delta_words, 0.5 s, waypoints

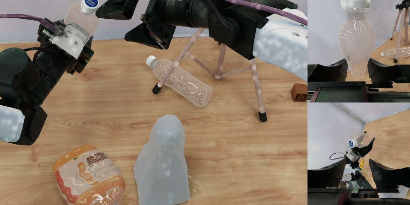R -60 369 505, -80 28 53, 49 81 31, 78. L -162 464 601, 45 -24 86, 81 52 -28, 58. Camera 707, 0 76 65, 100 0 0

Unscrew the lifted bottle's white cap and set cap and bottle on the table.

R down 36 away 1 tipnear 12 cw 5 tipright 5 open 1 L left 13 down 17 near 1 tipaway 15 tipleft 26 close 41
